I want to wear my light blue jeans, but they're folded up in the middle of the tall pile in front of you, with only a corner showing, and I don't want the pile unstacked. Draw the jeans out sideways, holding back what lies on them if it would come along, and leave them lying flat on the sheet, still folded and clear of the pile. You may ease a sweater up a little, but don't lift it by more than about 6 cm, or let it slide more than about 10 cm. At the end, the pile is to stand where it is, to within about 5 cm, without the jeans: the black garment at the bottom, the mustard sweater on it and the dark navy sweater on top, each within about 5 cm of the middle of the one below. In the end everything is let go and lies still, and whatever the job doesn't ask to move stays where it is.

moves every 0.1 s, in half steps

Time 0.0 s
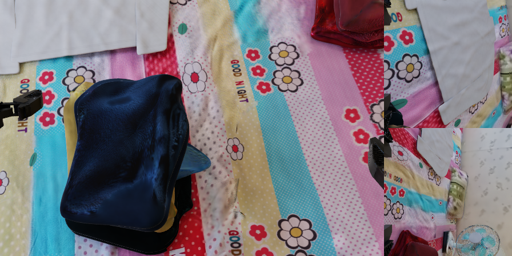C564 R581624316467527591594499535082e594640185 L410660356514559579598501482083e410639230

R490512500495498505500 L503500496498500491500
R480522498488496512500 L504502491495500483500
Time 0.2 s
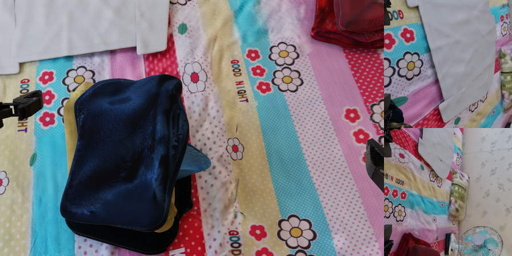C564 R580625315466528590594500535082e594640186 L411660355515560579598499482083e410639231

R465538499480494520500 L505502487493498472500
R459546500477492526500e518506534 L507502483493498464500
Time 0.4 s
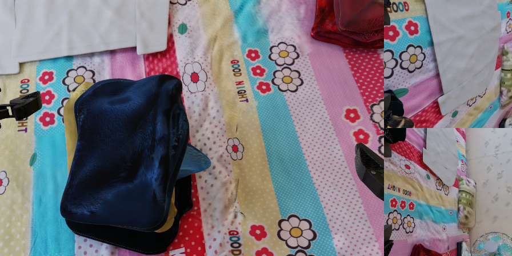C564 R574630315460532586592513538082e595642190 L412660353523560577597486482083e411639231

R449554502472490531500e521504539 L510502480492498458500
R447566500465490532500 L510502478489498453500
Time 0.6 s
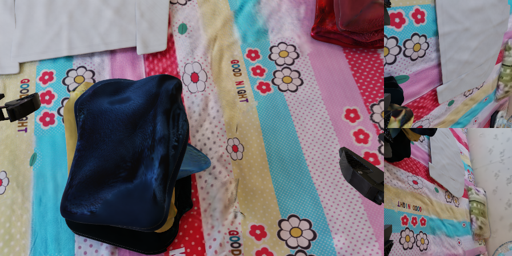C564 R569636314453537580588528539082e596643195 L413661351532558575594469483083e412640233

R440564503465490534500 L510502478489498451500
R440562505466490536500e501514549 L510500480489496451500
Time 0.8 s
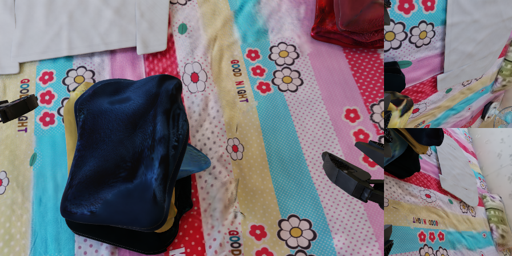C564 R564642314447541575584540538082e595645200 L414661349540556573589457485083e412640234

R438560506466490536500e512502535 L512502478489496451500
R442570503464490536500 L514500478491498451500e491492504
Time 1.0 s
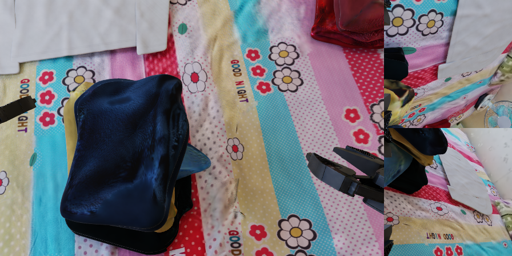C564 R556649315437541566574559534082e596645205 L417661346551549571577437488083e413639235

R436566504464488536500 L514502480489498453500e487492502
R434564503464488536500e514498535 L509506477487498453500
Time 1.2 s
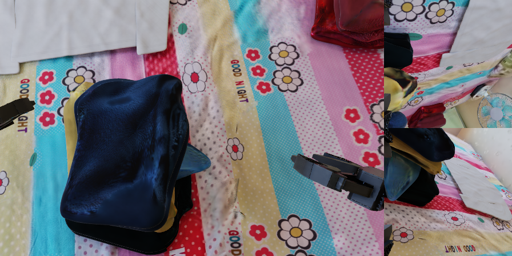C564 R549655315429540557563572529082e596646209 L419662344559543569565425491083e412639235

R434564505464488536500e525490529 L514502480489498451500
R436572502463488534500 L516500481489498451500
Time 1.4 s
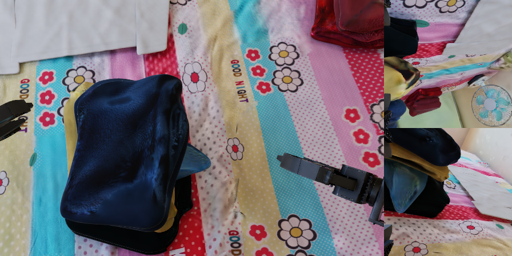C564 R542662315421537549552582522082e598646213 L421662342565534568550414495083e411638236

R433568501463488535500 L516504481487498453500
R432562503464490536500e508496551 L512504480487498453500
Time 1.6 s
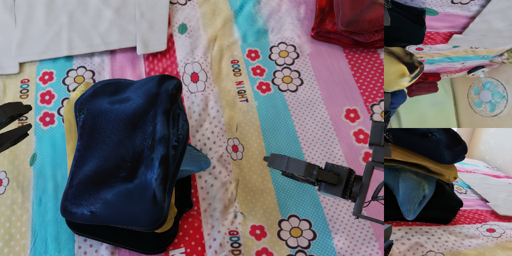C564 R535668315415532541540591513082e597646218 L423662340570525567534406499083e409637236

R436558504467490532500e513492549 L514506482488498457500
R445560501468490526500 L515508485489498461500
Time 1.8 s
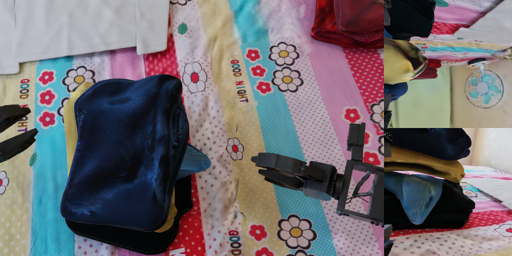C564 R529674316410527535529596503082e598645222 L424662338573516566519402503083e408636235

R456544504475492522500 L512506488494500470500
R467530504482494517500 L508504489494500478500
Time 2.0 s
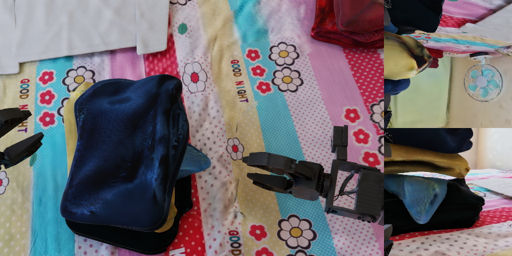C564 R525678316407522531522597496082e597646227 L426663337574510566509401505083e407636235

R483516503490498508500e510492520 L503502496496500489500
R494506501e515490505
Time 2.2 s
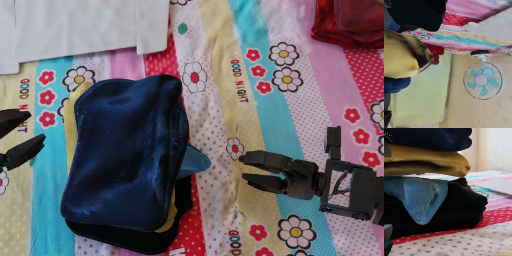C564 R524678316407521530520598494082e597645229 L426663336575508566506400506083e407635236

R500506498
R497502495
